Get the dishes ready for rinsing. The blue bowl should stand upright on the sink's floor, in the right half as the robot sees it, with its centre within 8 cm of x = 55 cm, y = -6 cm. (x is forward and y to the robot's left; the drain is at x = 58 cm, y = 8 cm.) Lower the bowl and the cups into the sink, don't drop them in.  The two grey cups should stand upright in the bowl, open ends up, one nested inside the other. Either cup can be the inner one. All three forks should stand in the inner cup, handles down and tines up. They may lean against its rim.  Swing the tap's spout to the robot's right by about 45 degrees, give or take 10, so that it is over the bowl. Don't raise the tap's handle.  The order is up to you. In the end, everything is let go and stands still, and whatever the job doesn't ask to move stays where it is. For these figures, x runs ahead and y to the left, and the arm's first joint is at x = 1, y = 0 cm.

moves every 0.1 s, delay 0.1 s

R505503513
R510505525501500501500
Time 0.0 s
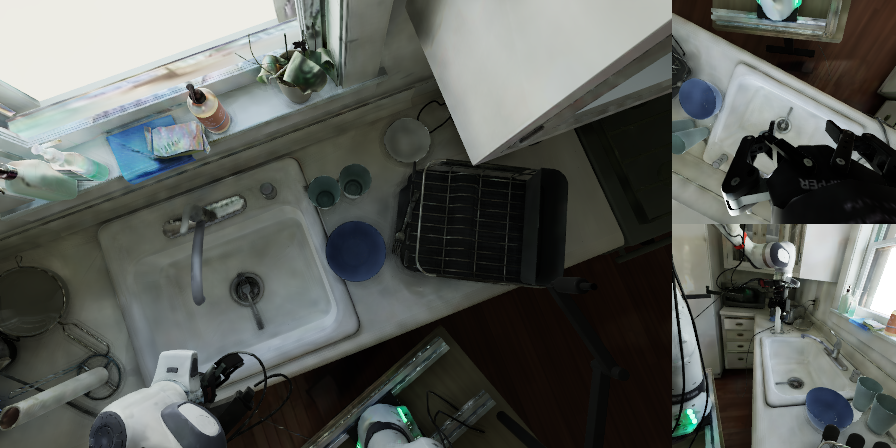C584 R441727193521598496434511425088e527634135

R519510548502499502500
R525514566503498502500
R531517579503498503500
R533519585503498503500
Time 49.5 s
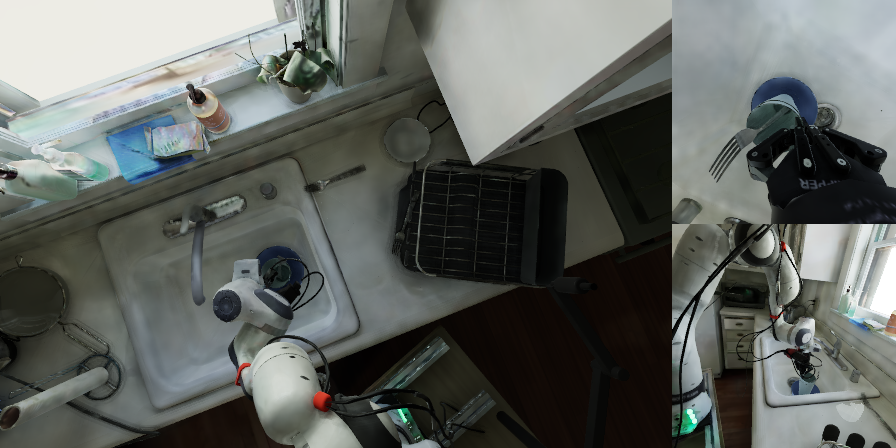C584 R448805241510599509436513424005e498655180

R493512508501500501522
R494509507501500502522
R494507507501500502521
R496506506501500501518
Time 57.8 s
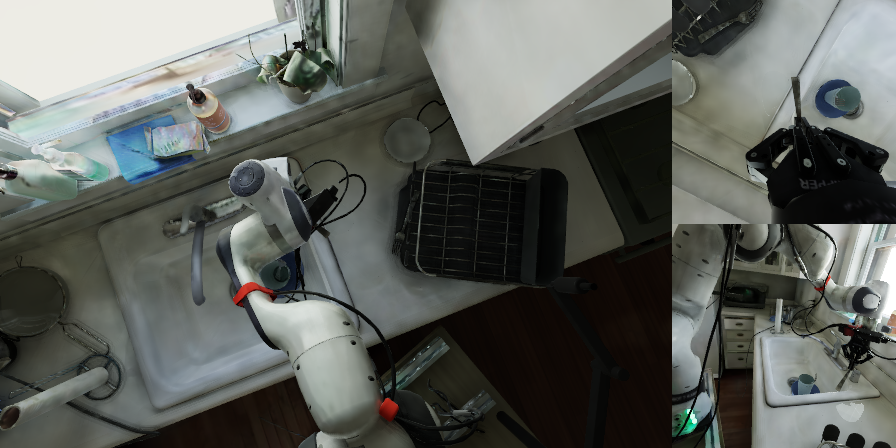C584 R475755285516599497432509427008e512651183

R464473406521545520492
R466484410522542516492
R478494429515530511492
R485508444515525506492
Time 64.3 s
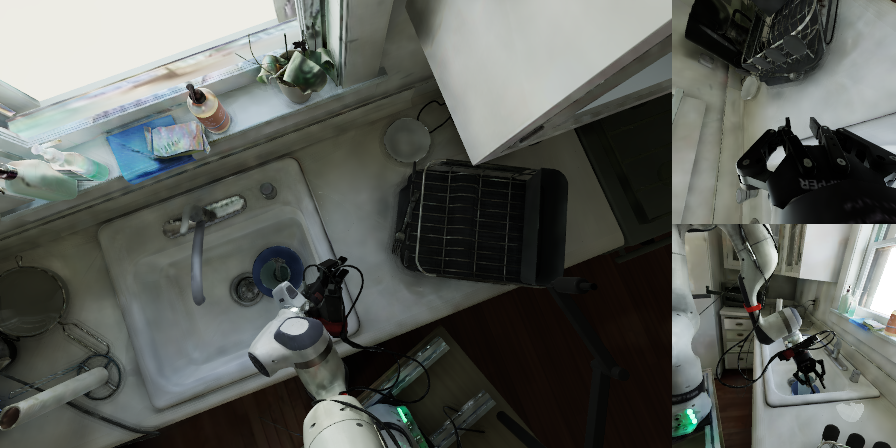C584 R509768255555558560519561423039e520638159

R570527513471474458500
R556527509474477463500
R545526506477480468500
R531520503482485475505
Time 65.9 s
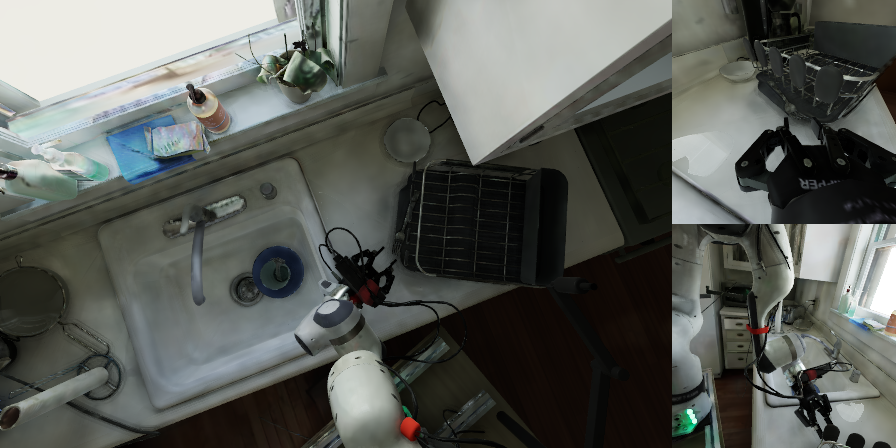C584 R537779261565545562569500428045e520643174

hold
hold
hold
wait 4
R504503503
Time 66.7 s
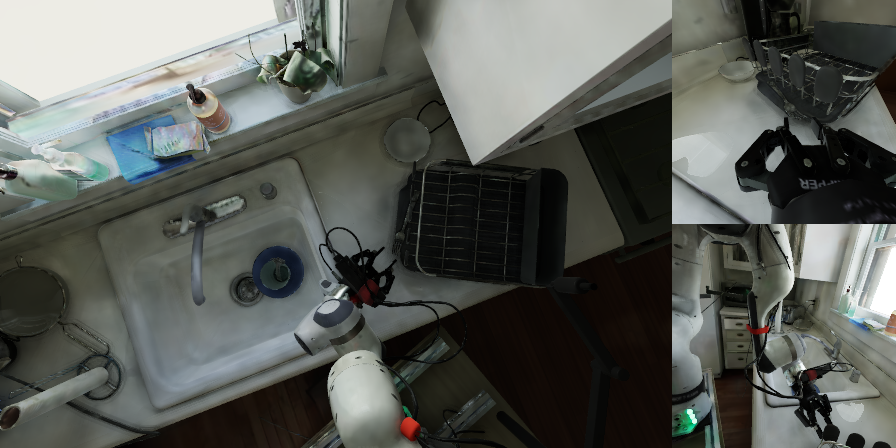C584 R538779261565545561569500428045e520643174

R510505507
R514507511
R517509514
R516510516
R514510516
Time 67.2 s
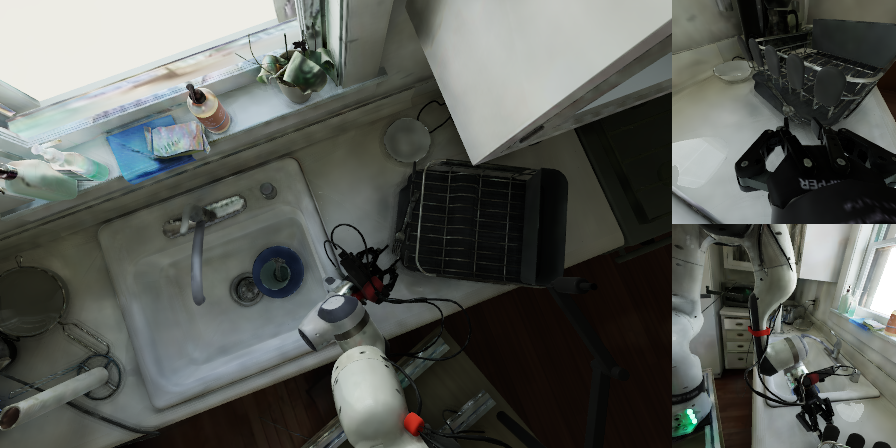C584 R541780263566546560568499427045e520644175

R513510516
R512511515
R509511511
R506512507
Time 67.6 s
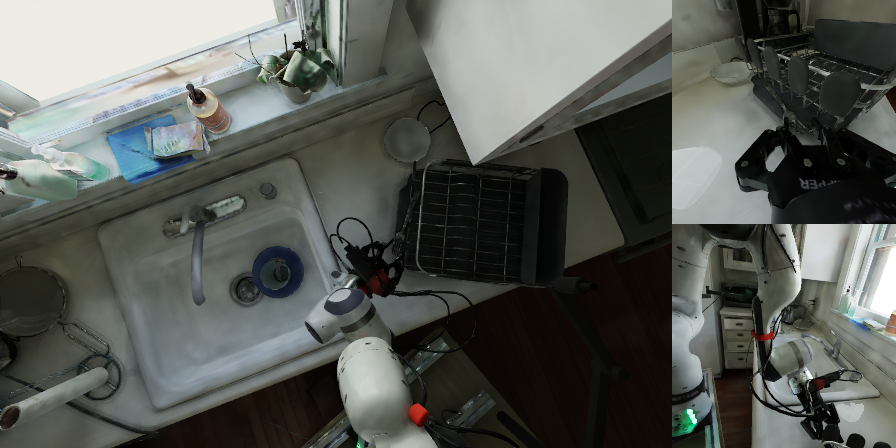C584 R545781267566545561568499427045e521646178

R505511505500499501460
R505511504500499501460
R504511503500499501460
R502511502500498501467
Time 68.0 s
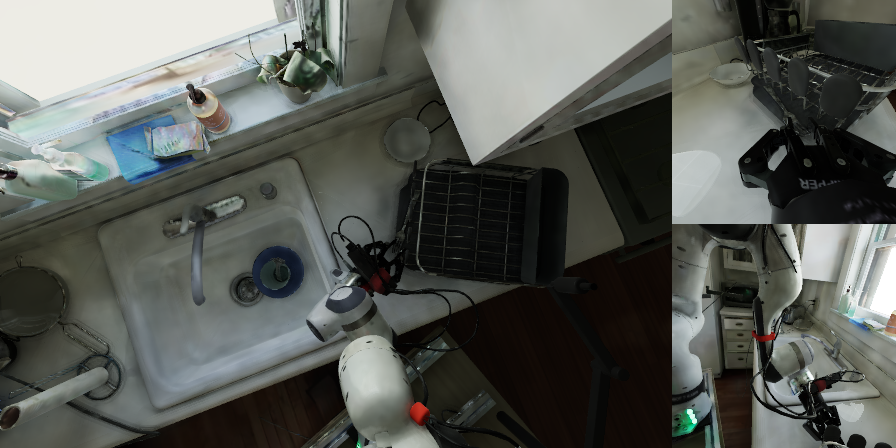C584 R546781268566545560568499427028e521646178

R500511502500498501477
R501509499500499502486
R504510496499500501490
R504510495499501501491
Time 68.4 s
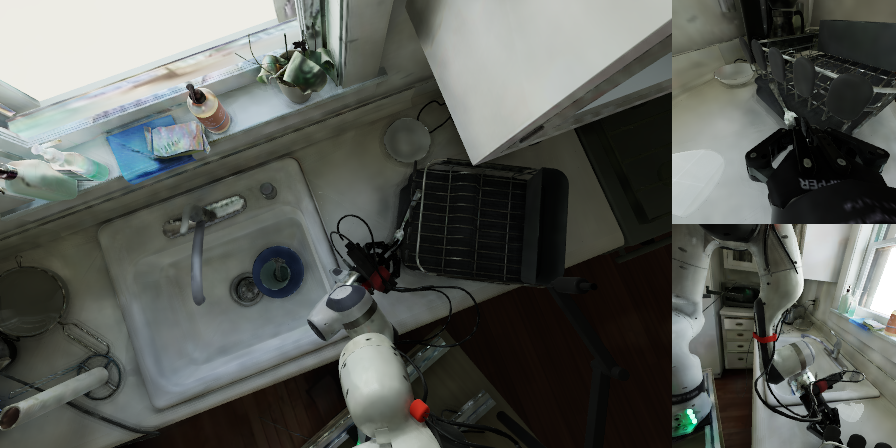C584 R545781270564544563570500428009e521646179

R505510494499501501491
R505509494
R501507495
R497505495
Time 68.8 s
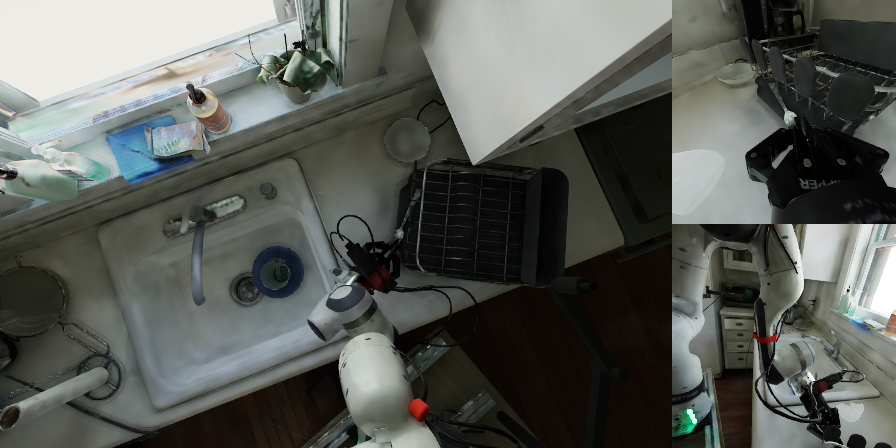C584 R545781270564544563570500429009e521647179

R490505495
R483504495
R475503494
R468502494
R465498495
R466491499
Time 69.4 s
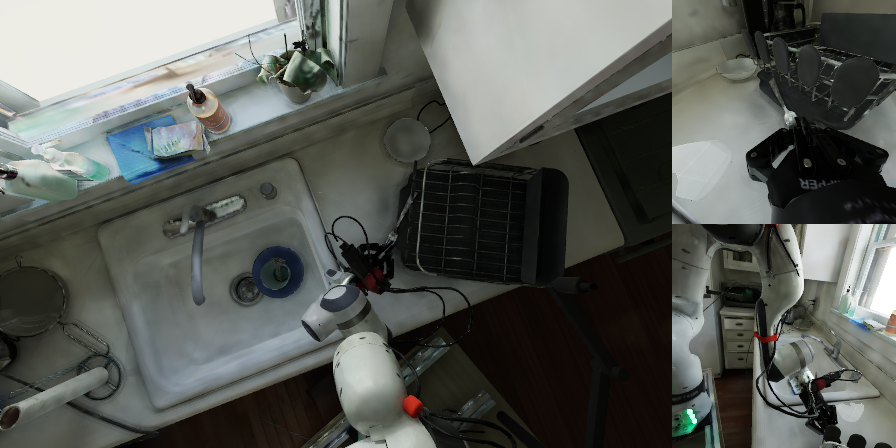C584 R539784268563547562569501428004e519647180

R476487501
R486486502501500497500
R494486501501501497500
R500500500500500500500
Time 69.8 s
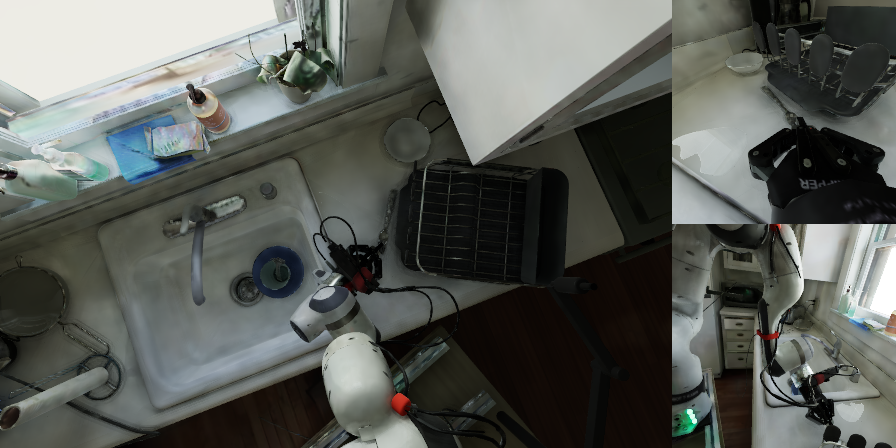C584 R533785268562548562570501428000e517648180

hold
hold
R499495502
R498493503
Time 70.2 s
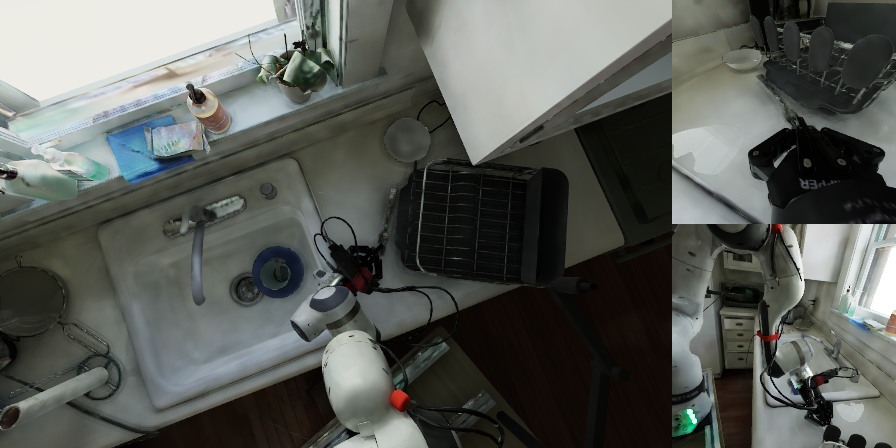C584 R533787268563549561570500428000e517648181

R498492503
R499493501
R499494500
R499495499
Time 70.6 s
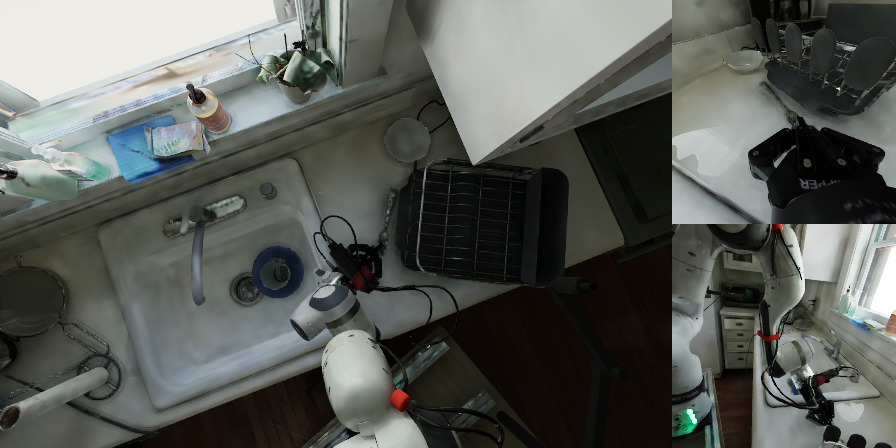C584 R533786269562549561570501428000e517648181

R500495499
R500497498
R500497497
R500498497
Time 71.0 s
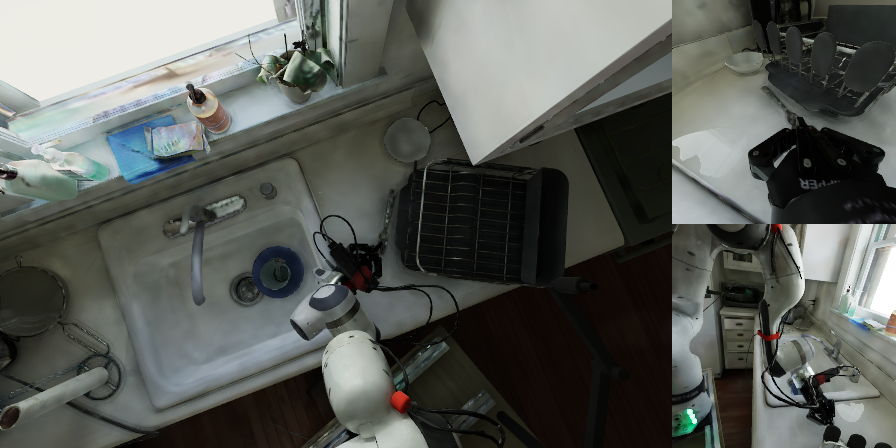C584 R533785269562548561570501428000e517648181

R500499497
R500499498
hold
hold
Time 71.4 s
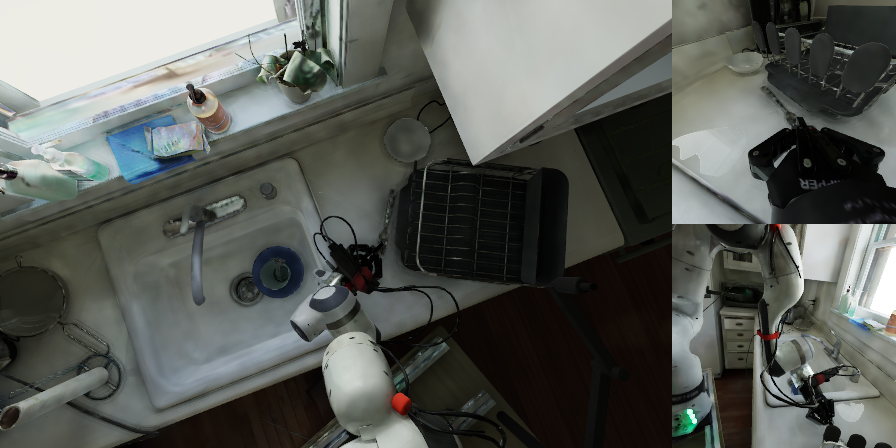C584 R533785268562548561570501428000e517648180

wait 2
R498490500495492499500
R497480500490485498500
R500477505485479498514
R506476510482477498505
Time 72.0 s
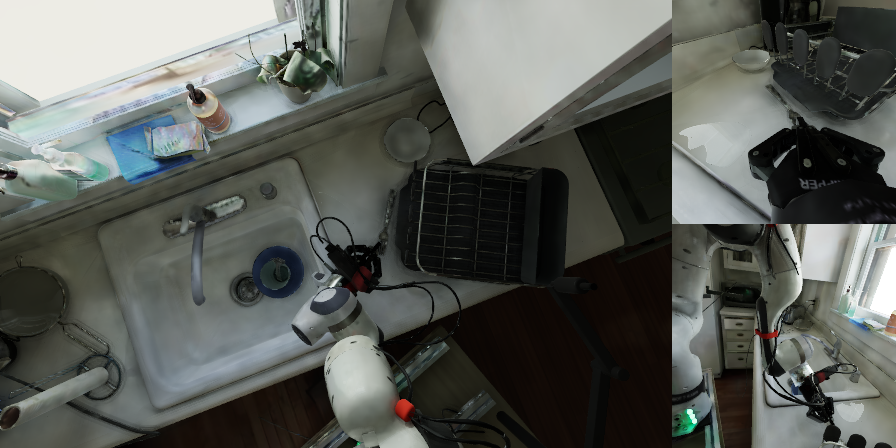C584 R530783269557551565576497435001e519646178

R513482519482477497511
R515490525482477497500
R513497527484479497513
R511502530485481497505
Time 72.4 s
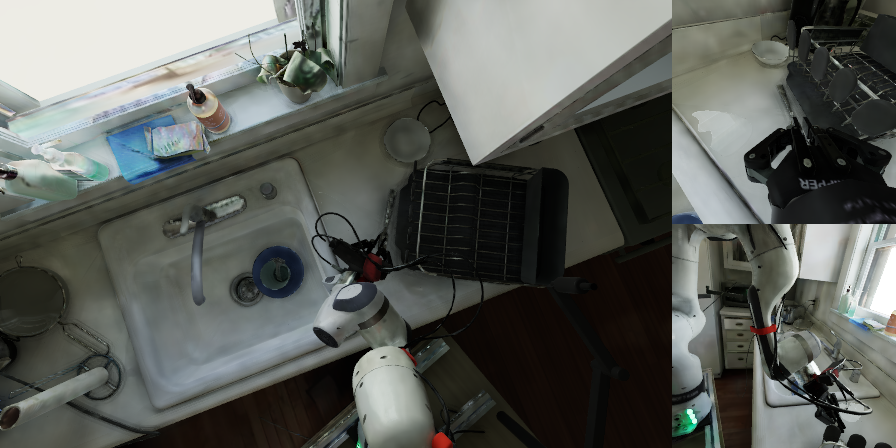C584 R533778273542561567589487456014e526642172

R507504527489485498506
R505506524491488498500
R503509519494492498500
R502510514495495499500
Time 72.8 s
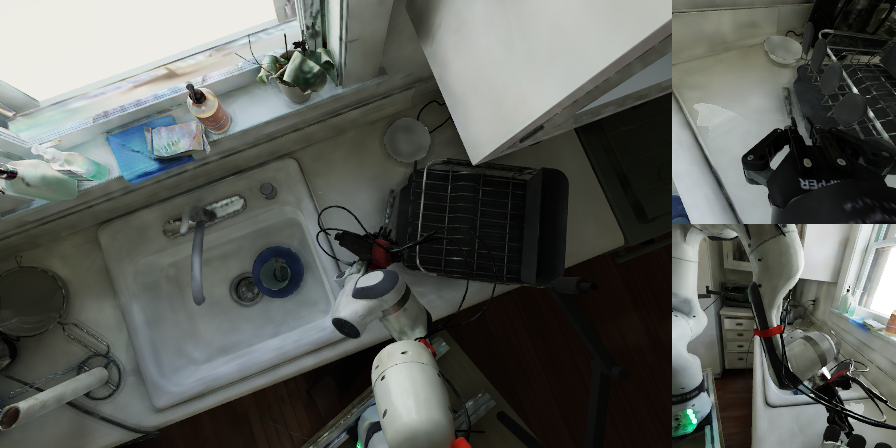C584 R535776278534567566594482470021e529642172

R501509511497497499500
R501508510497498499500
R502507510
R502507510
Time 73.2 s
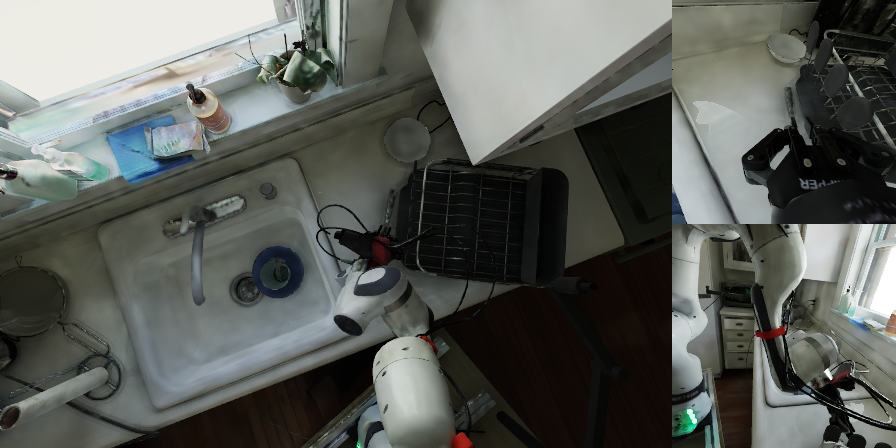C584 R535777279533568566594481473021e529642174

R502506508
R502505506
R501504503
hold
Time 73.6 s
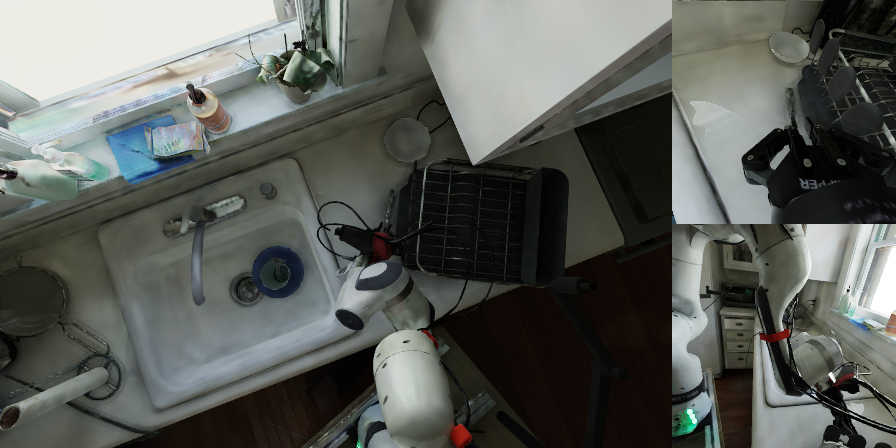C584 R536778281532568565595480474021e529644176

hold
R500498498
R500498498
R500498498
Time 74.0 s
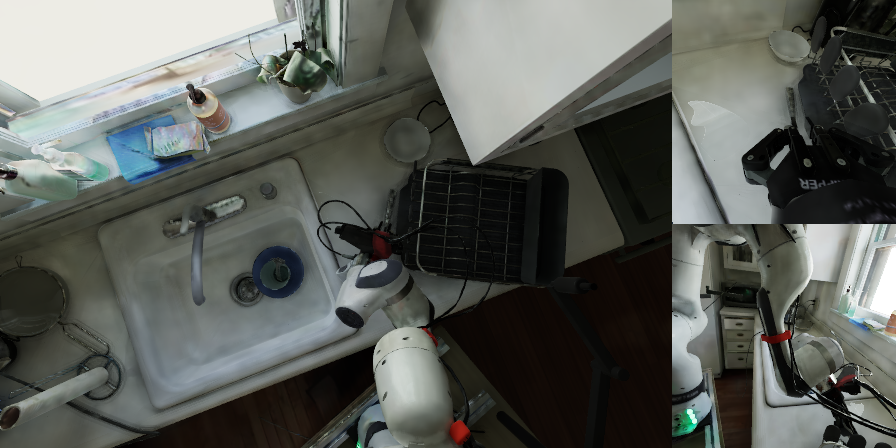C584 R536779282532569565594480474021e528644177

R500498498
R500498498
R500498498
R500498498
R500498498
R500498498
R500498498
R500498498
R500499498
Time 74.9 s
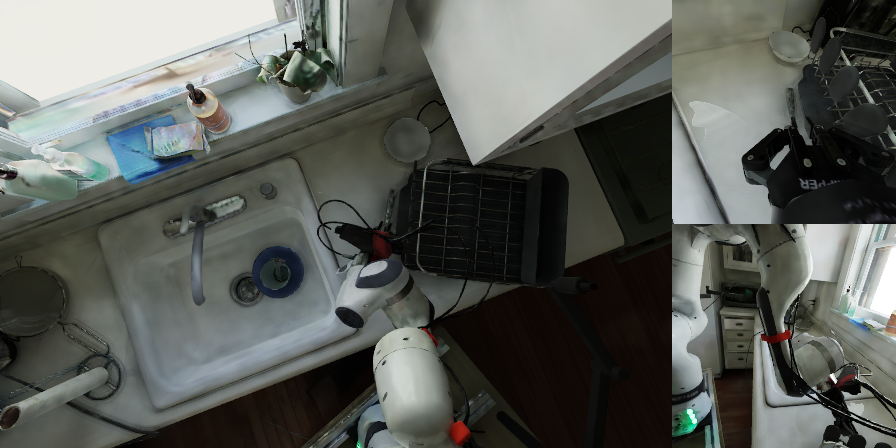C584 R536779282532569565594480474021e528644177

R500499498
hold
hold
hold
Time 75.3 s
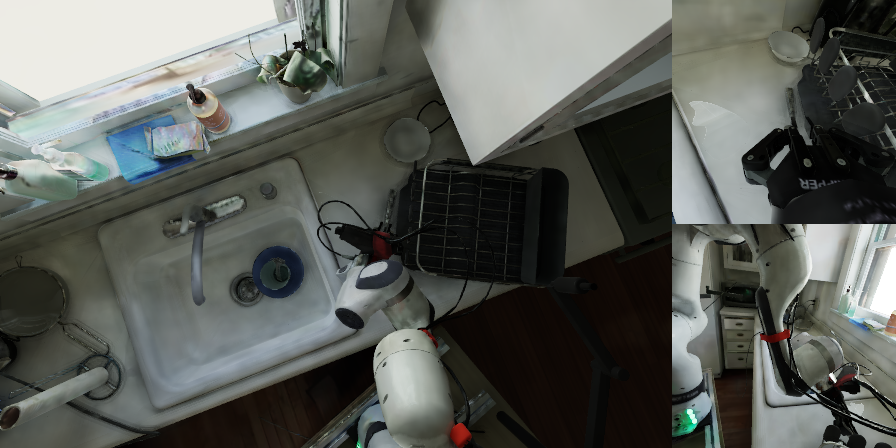C584 R536778281532569565594480474021e529644176

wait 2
R502511503
R504521507499498500500
R505527508
R506531510
R505530512
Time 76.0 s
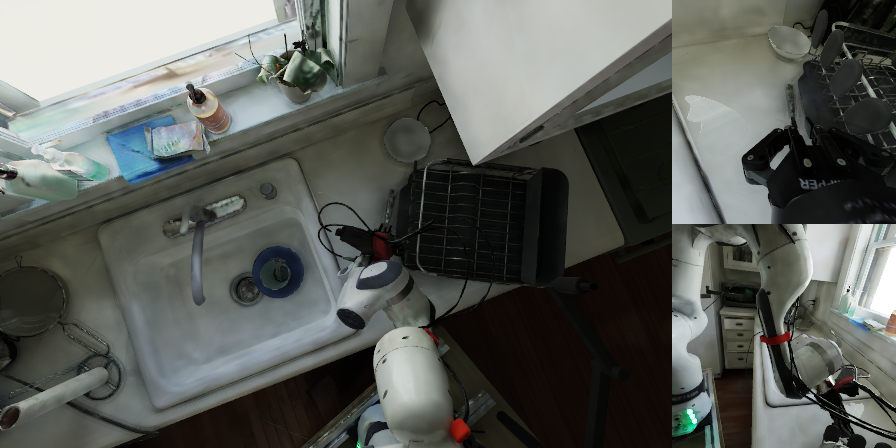C584 R537781280532570564595479476021e529645178

R503528514
R501521514
R500515513
R499509513503499501479
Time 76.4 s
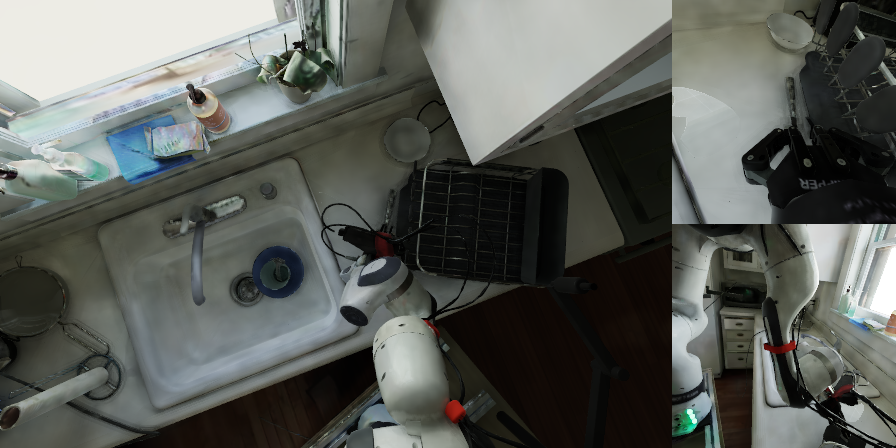C584 R538787281532571563595478476021e528647182

R498506512503499500479
R498505511503500500481
R498506511502500501491
R499506509
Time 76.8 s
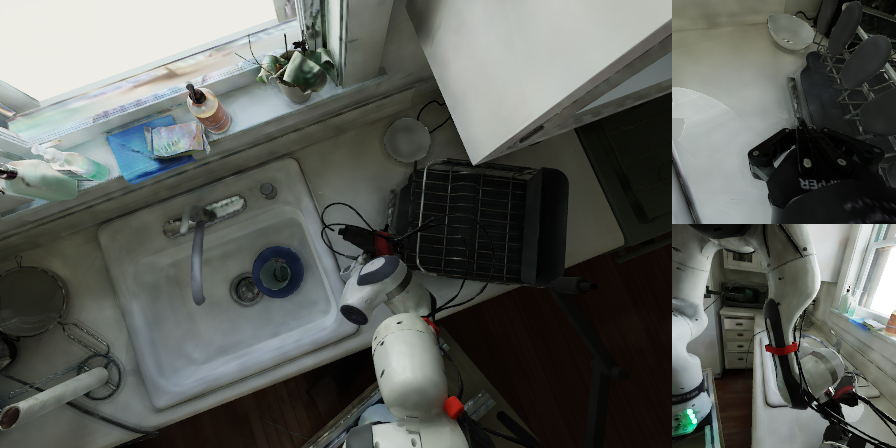C584 R538788282532570564595479476000e528648183

R500506506
R500506502
R500506499
R499506497
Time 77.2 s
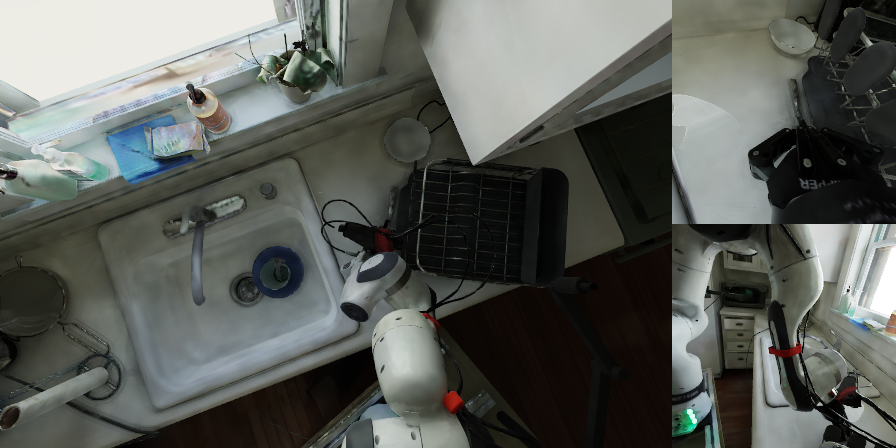C584 R538788285531569566595480476000e528649185

R499506496
R499506496
R498500496
R498493496
R496483494
R494473492500501501500
R491467480502504503526
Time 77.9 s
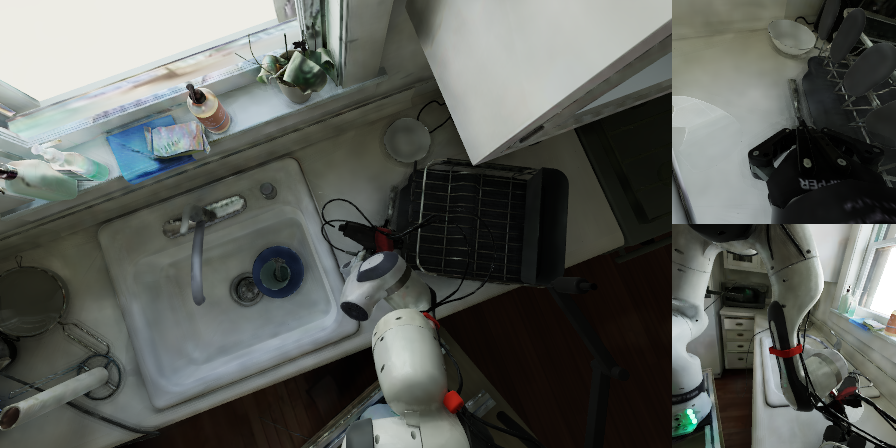C584 R538787285532569566595480475000e528649184

R488464468504507505526
R489472453506511508533
R492479445509515509524
R497486446509516509516
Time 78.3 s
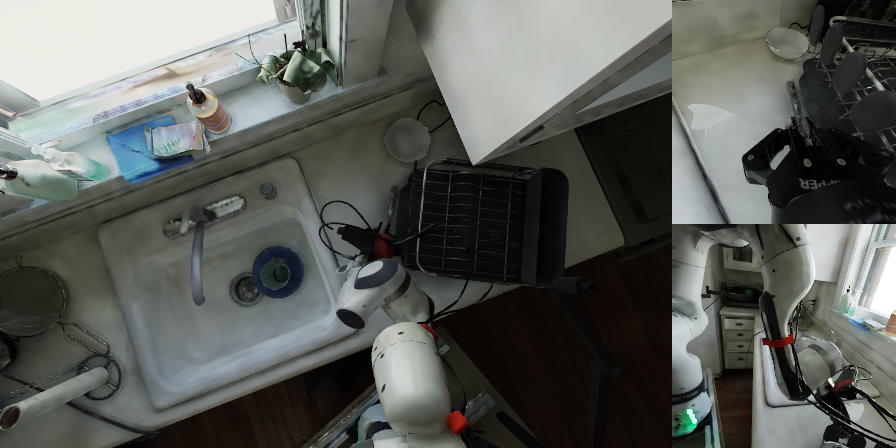C584 R535782280532568566594487468024e528645178

R500491450509514508507
R502491461507511506500
R503491469506508504500
R502489479505505502500
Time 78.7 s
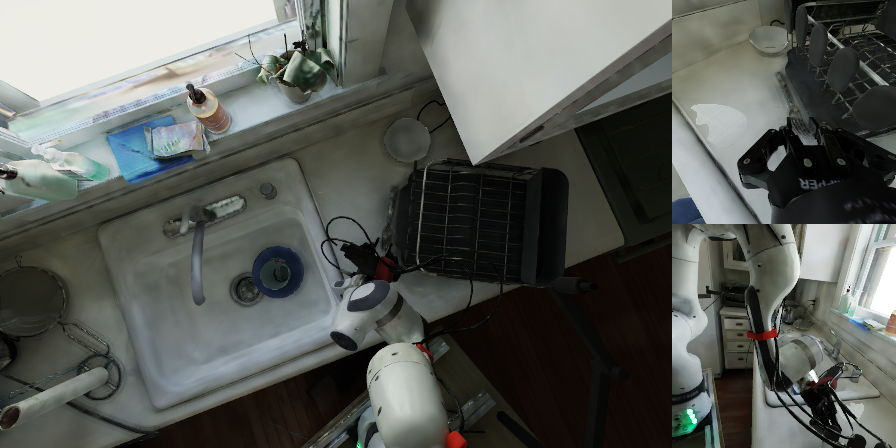C584 R535783269535566566589497455036e528642172

R500488485504503501500
R499488489
R498488491
R499488491
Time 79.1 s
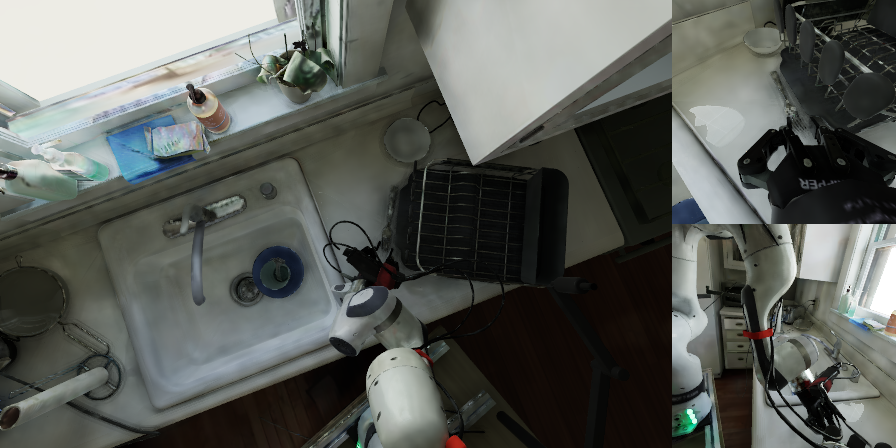C584 R535783267536565566588500452036e528641171

R499489491
R499490492
R500492494
R502495496
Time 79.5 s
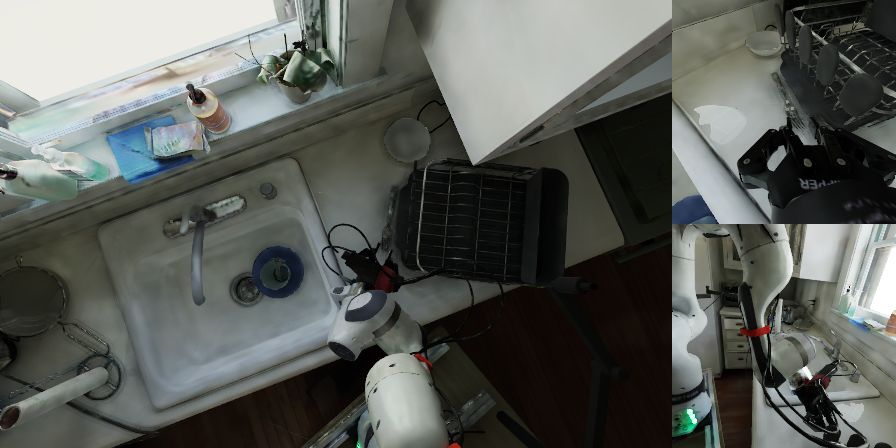C584 R534781265536564568588501452036e528640169

R503498498
R502501500
R501502501
R500503502
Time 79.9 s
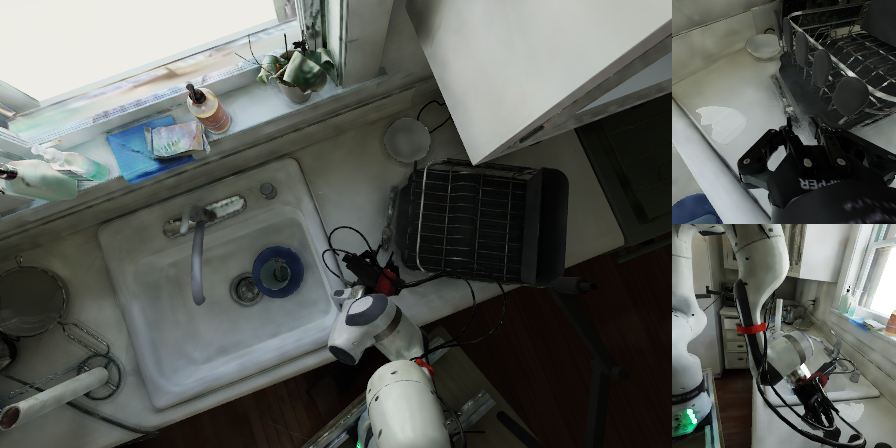C584 R535779264536564568588501452036e528639166

R500503502
R500503502
R500503502
R500503502
R500503502
R499502502
R499502502
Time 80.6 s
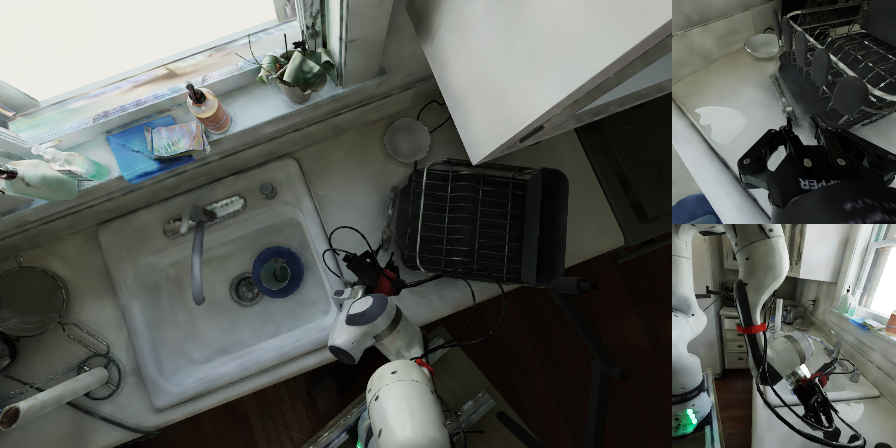C584 R535779264537564568587501452036e528639167

R499501503
R500500502
hold
hold
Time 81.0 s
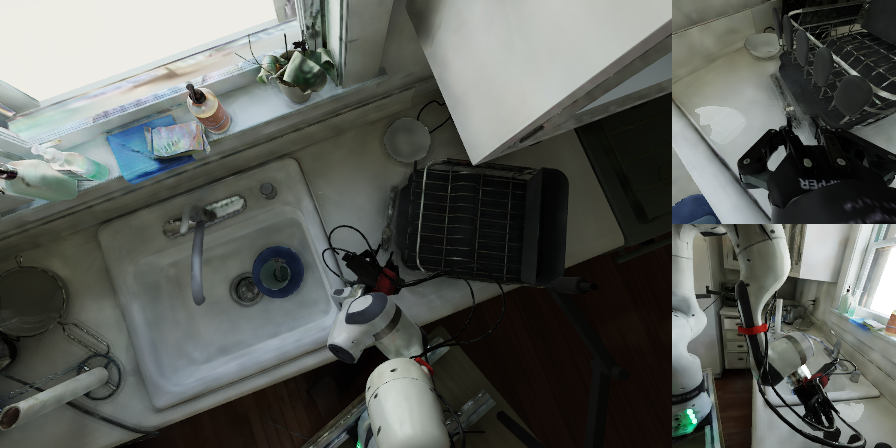C584 R535780265537564567588501452036e528640167

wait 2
R501508505
R503516509
R503523511
R504527512
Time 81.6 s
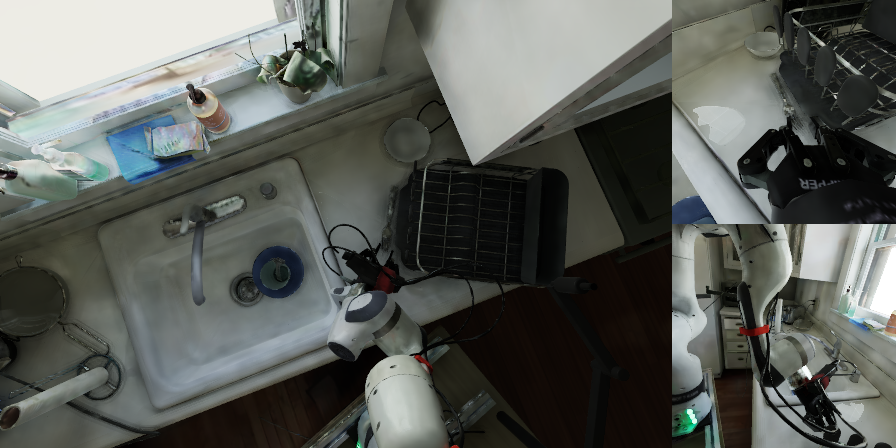C584 R535781265537564567588500452036e528640169

R497521511
R490513511
R481506511
R474501511
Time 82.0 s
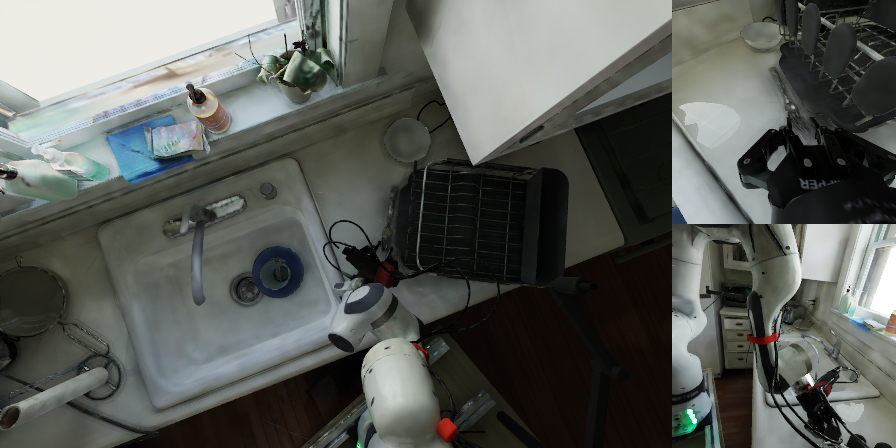C584 R535787268538565566588498452036e526644176

R471500510
R471500509
R472501510
R473501510
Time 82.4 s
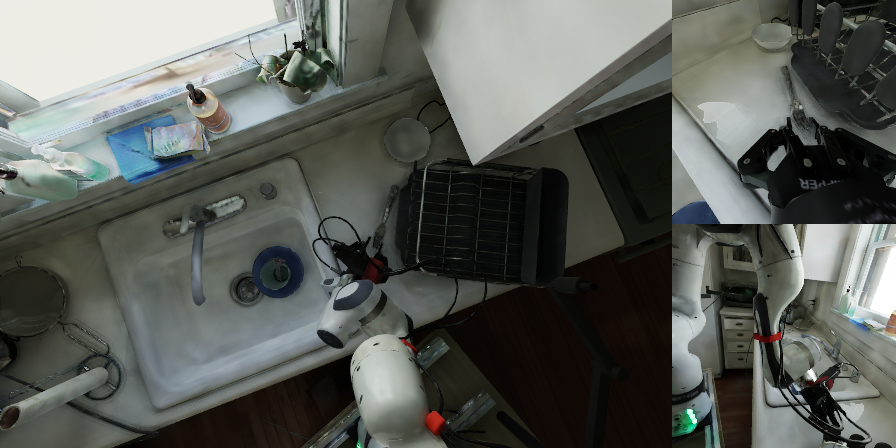C584 R527787271537565567588500452036e524645177

R483499508
R492496506
R502489507500499500500
R507482510499499500500
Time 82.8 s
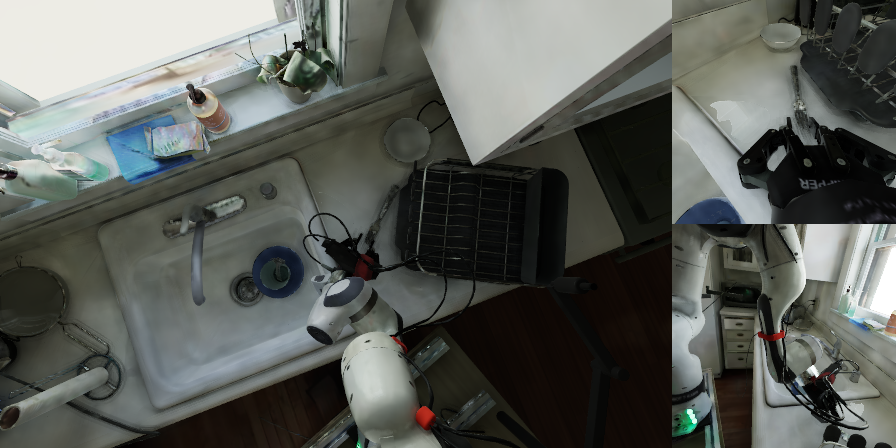C584 R522786273536564567588500452036e522645178

R513479517495499502500
R517477522492498505500
R520481525490497507500
R520486526489496507500
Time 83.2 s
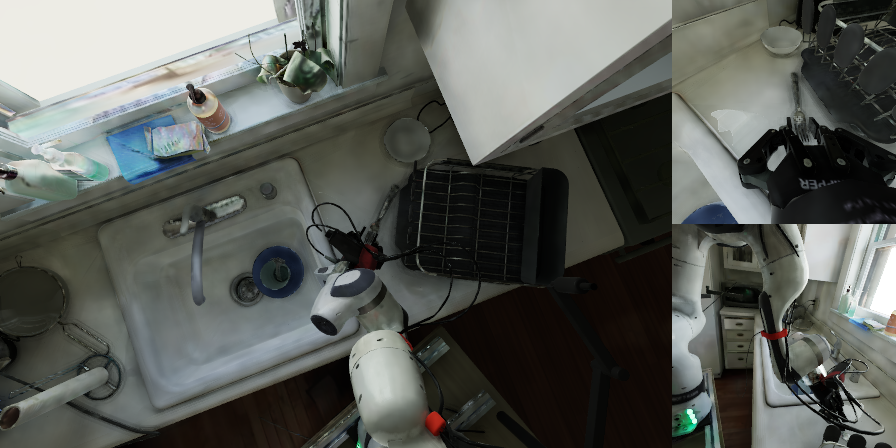C584 R526782278535568564588499453036e524645177

R515492521491496506500
R509497516493497505500
R503502509495497504500
R499505504497498503500
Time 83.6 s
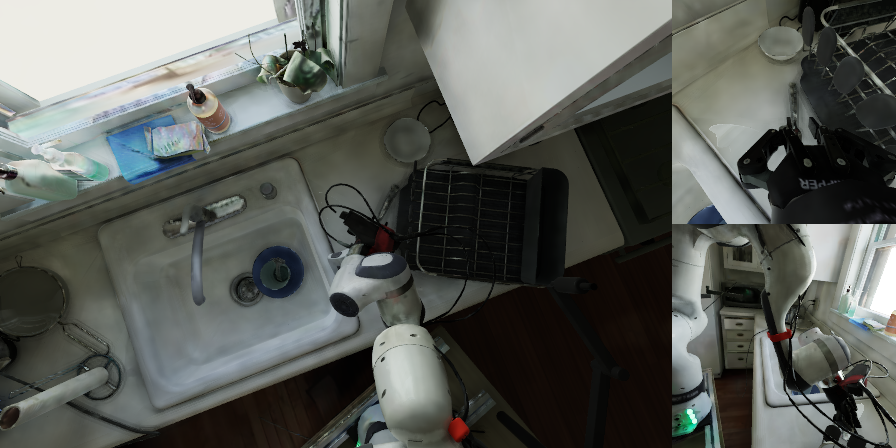C584 R531778285530575559589499455036e528645178

R498505501498499502500
R499504499
R499503499
R499502499
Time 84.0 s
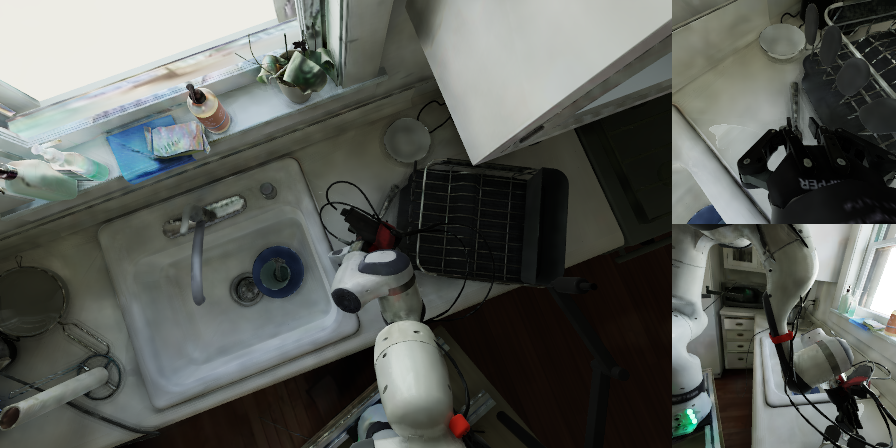C584 R531779286529576558590499456036e528645179

R500502499
hold
hold
hold
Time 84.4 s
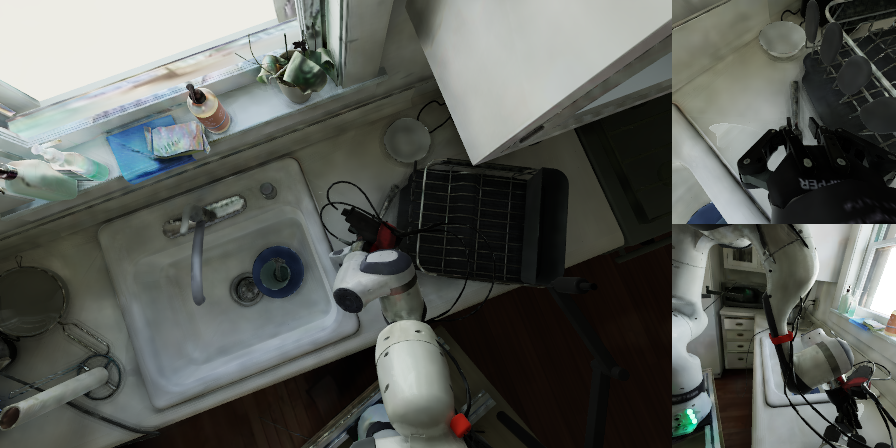C584 R531779285528576558590500456036e529646179

hold
R498500500
hold
hold
hold
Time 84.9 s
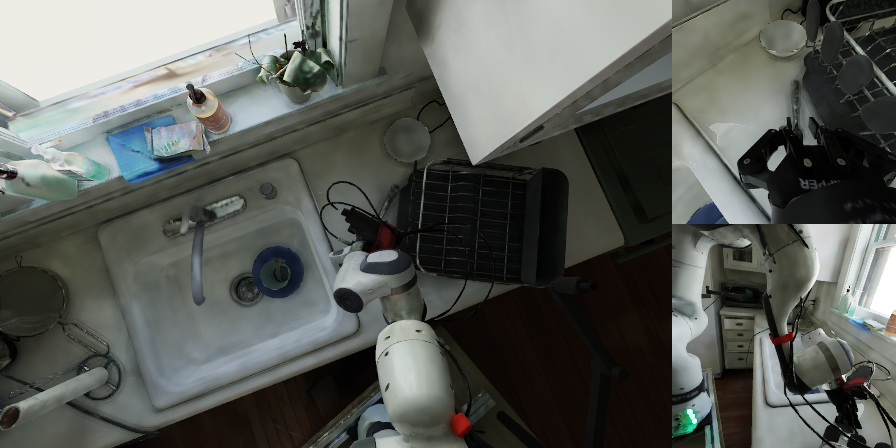C584 R531779285528577558590500456036e529646180

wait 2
R502504503
R503508506500501500500
R504515509500502500500
R504519511500503500500
R503521510501503500500
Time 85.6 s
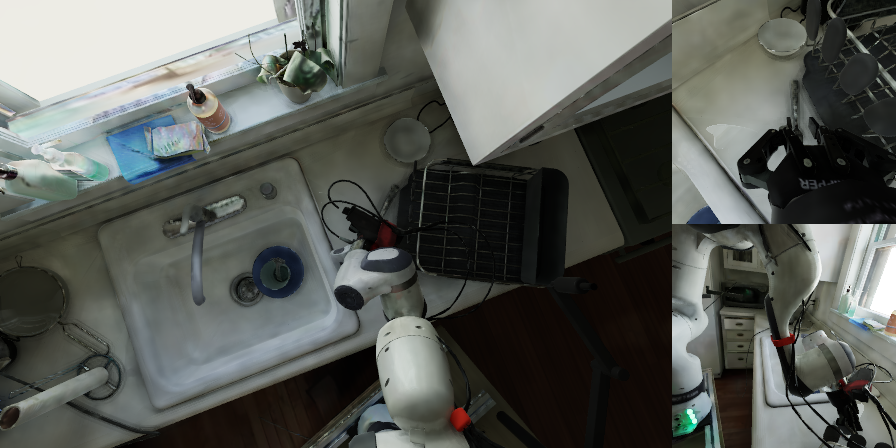C584 R532781286528577557590500456036e529647181

R502521508501503500500
R501519506
R501516505
R501510505
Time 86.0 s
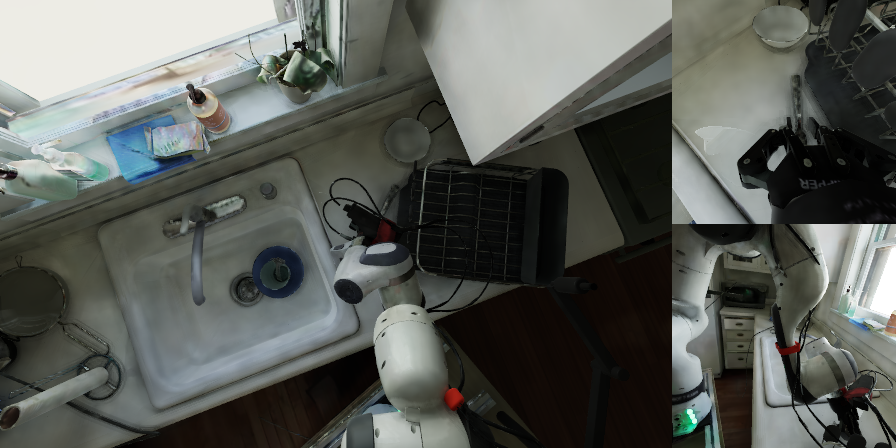C584 R532788288529578556589500454036e528650186

R502505504
R502501504
R502499503
R502499502502501499464
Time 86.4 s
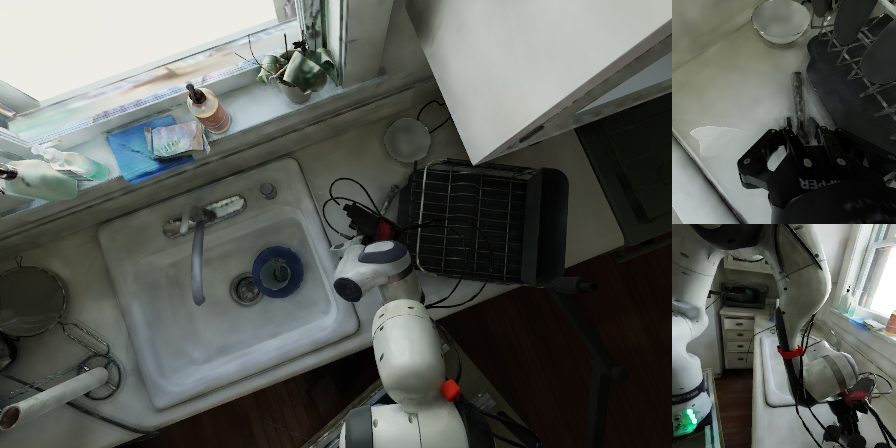C584 R532790288529578555589500454036e528652188

R502499502502501499464
R501499501502501499467
R501499501501500500476
R500500500501500500486
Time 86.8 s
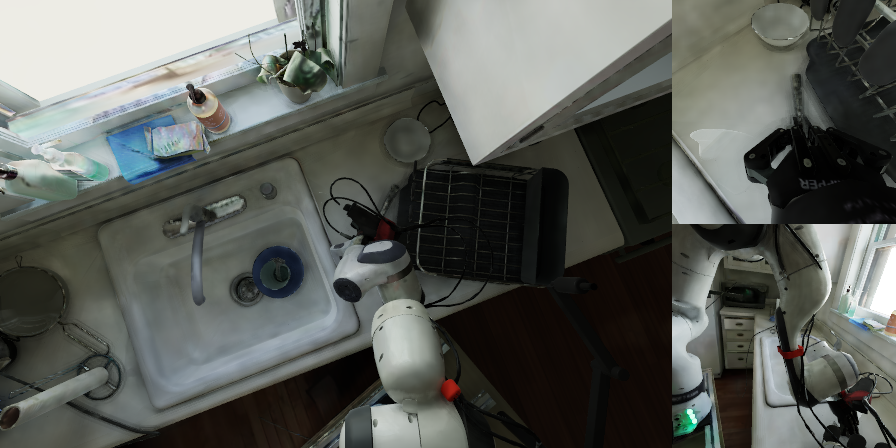C584 R532790289530577556588500453011e528652188

R500500500500500500492
R500500500500500500492
R500500500500500500492
R495495498
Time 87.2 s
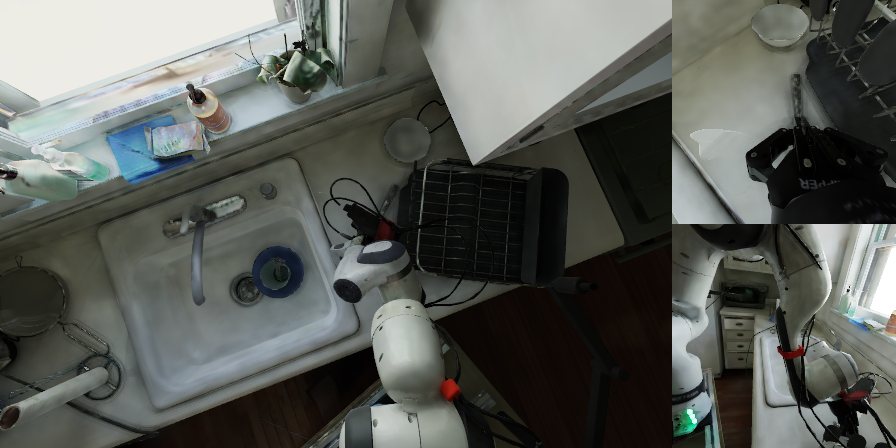C584 R532790289530577557588500453008e528652188

R490490497
R480479493
R472467489
R465456483502505502492
R462449475503509505492
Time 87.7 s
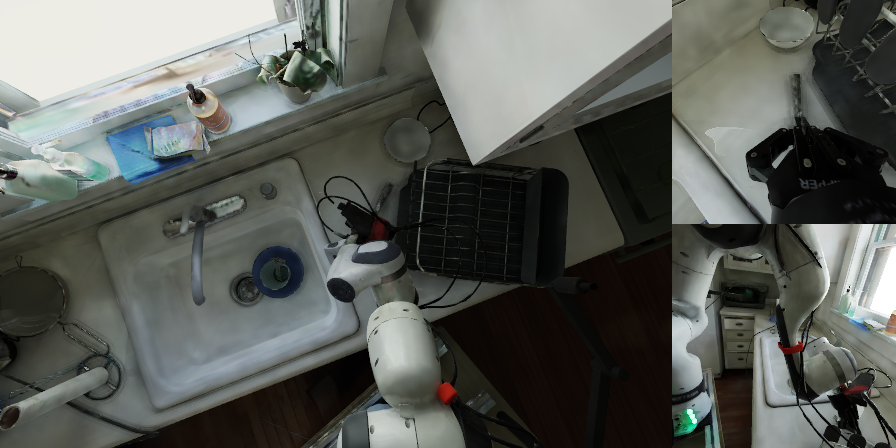C584 R526786290529577557588502452008e527650186

R463451469507521515492
R466455465511531523492
R469461463515542531492
R470465462517548535492
